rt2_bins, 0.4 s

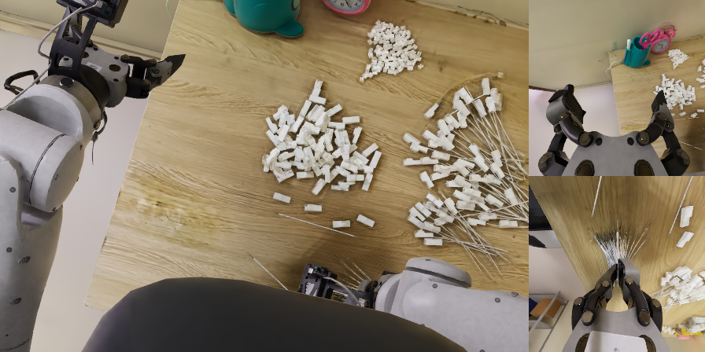R 222 -140 43, 0 11 -99, 100 -4 0, 0. L 455 247 243, 80 -10 -59, -14 -99 -2, 121. Camera 188 11 1041, 17 4 -98, 25 -97 0

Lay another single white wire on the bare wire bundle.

0 128 121 122 128 127 137 255 128 128 128 128 128 128 0
